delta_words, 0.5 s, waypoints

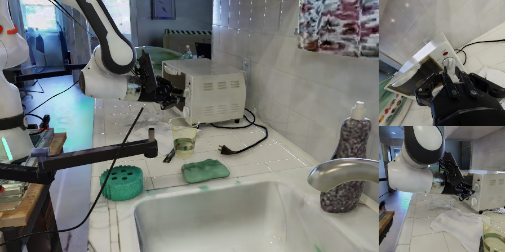R -32 300 1078, 84 25 48, 25 61 -76, 32. Camera 429, 0 36 93, 100 0 0

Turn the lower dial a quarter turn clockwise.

R left 15 down 45 near 9 tipnear 32 ccw 10 tipright 13 close 1
